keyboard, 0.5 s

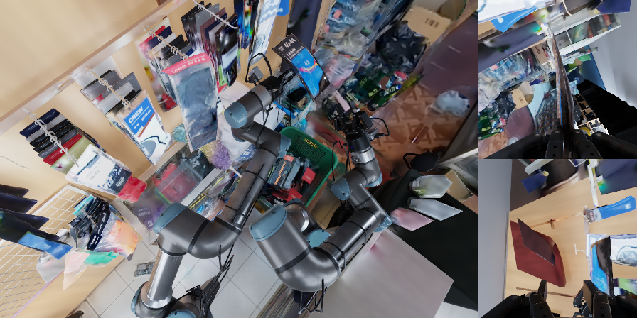R 365 711 464, -46 -55 70, -45 82 36, 52. L 210 685 598, 74 6 67, 31 -92 -25, 7. Camera 1252, 0 94 35, 100 0 0

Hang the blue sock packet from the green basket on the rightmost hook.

R> a37 f40 w36 j1 L> x7
